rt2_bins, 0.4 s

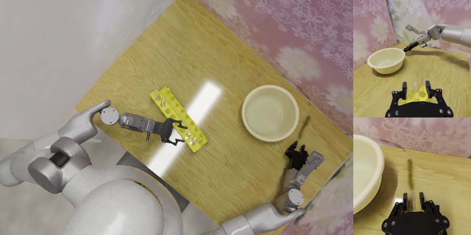R 525 -374 37, 83 16 -54, 19 -98 0, 26. L 264 32 190, 42 -89 -19, -90 -43 -1, 41. Camera 216 13 1214, 8 7 -99, 62 -79 0

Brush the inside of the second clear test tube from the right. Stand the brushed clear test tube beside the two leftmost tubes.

0 131 129 122 128 128 128 163 132 122 124 127 129 126 111
